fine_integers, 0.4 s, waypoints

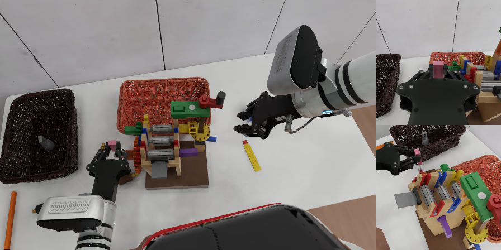R 318 -120 339, 27 46 -85, 86 -51 0, 25. L 360 160 242, 95 -17 -26, -17 -99 1, 17. Camera 112 38 792, 44 -10 -89, -21 -98 0
31795,-11954,33927,-24144,-13813,-6984,2458,35960,16029,24172,23973,-1971,18434,1730

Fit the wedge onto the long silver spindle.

31789,-11975,33904,-24162,-13819,-6958,2552,36031,16020,23447,23921,-1792,18603,992
